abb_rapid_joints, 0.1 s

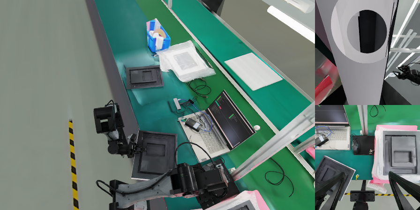R joints -13 78 99 -84 -7 -12, 277 -352 314, 47 2 -88, 2 -100 -1, 98. L joints -100 131 29 81 -79 -113, 111 -15 34, 93 -35 -7, 8 1 100, 23. Camera 48 -444 1075, 20 56 -81, 94 -34 -1
T_ROB_R: MoveAbsJ [-12.7,77.7,99.2,-84.4,-6.5,-11.9], vmax, fine, tool0;
T_ROB_R: g_MoveTo 98.2;
T_ROB_L: MoveAbsJ [-100.0,130.8,28.9,81.3,-78.5,-112.6], vmax, fine, tool0;
T_ROB_L: g_MoveTo 22.5;

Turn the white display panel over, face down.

T_ROB_L: MoveAbsJ [-100.9,133.3,27.7,79.8,-82.1,-114.2], vmax, fine, tool0;
T_ROB_L: g_MoveTo 0.0;
